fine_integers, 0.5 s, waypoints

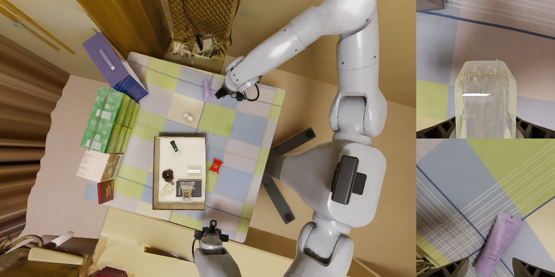R 390 -251 194, 17 -1 -99, 59 80 10, 26. L 275 360 122, -2 -1 -100, -99 -17 2, 28. Camera 384 30 1134, 2 -6 -100, -96 -28 0
38979,-25149,19423,9453,28223,720,2642,27456,35972,12161,23847,-20113,-150,2783

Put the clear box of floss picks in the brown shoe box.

38981,-25146,19426,9441,28226,736,2738,36733,27631,19165,24292,-19767,4,0
